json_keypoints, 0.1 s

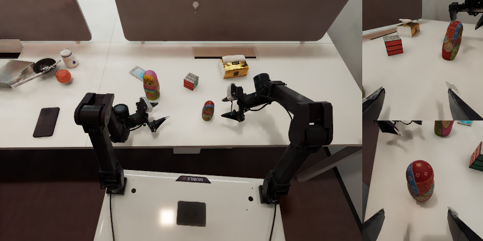R 343 -128 107, 6 80 -60, 99 -10 -4, 79. L 332 162 65, 54 -82 -16, -83 -55 0, 87. Camera -187 45 866, 51 2 -86, 6 -100 1
{"right": {"points": [336.5, -224.0, 178.3, 294.2, -123.0, 108.5, 392.6, -133.0, 104.6]}, "left": {"points": [266.7, 260.4, 83.9, 287.4, 132.0, 64.7, 376.7, 191.1, 64.4]}}

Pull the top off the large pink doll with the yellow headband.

{"right": {"points": [339.5, -223.0, 179.5, 296.9, -120.3, 112.2, 396.2, -128.7, 110.4]}, "left": {"points": [274.6, 317.3, 82.6, 305.2, 190.3, 67.0, 390.1, 256.8, 65.6]}}
